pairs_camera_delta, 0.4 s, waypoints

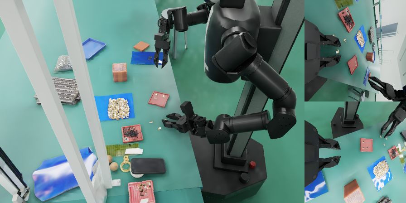R 46 -215 1569, -12 90 43, -95 -23 22, 24. L 71 91 1372, -65 -13 75, 68 -54 50, 33. Camera 1083, 0 -69 -73

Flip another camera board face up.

R: position x=-1 y=-3 z=+3 rotation rx=+0.1 ry=+0.1 rz=+0.1 grip=+1 | L: position x=+1 y=+2 z=+5 rotation rx=-0.1 ry=+0.7 rz=+0.4 grip=-1
